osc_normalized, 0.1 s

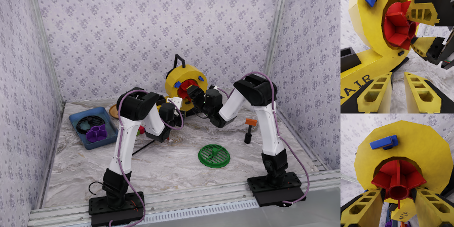R 469 -72 171, 96 29 0, 13 -42 -90, 50. L 414 -4 110, 85 -50 -18, -50 -86 1, 20. Camera -735 226 941, 80 -13 -58, -16 -99 0

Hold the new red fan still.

[0.000, 0.000, 0.000, 0.006, 0.004, -0.005, 0.81, 0.000, 0.000, 0.000, 0.000, 0.000, 0.000, 0.59]
